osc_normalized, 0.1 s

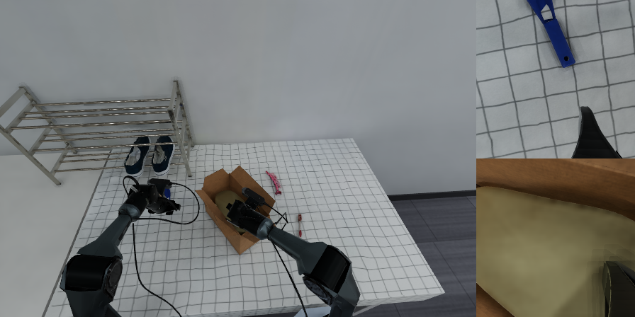R 334 -65 147, 40 -16 -90, -59 -79 -13, 0. L 393 246 123, 29 -5 -96, -13 -99 1, 40. Camera -73 -9 926, 67 -3 -74, -4 -100 1

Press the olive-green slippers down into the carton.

[-0.006, 0.000, 0.087, 0.037, -0.041, -0.006, 1.00, 0.000, 0.000, 0.000, 0.000, 0.000, 0.000, 0.20]
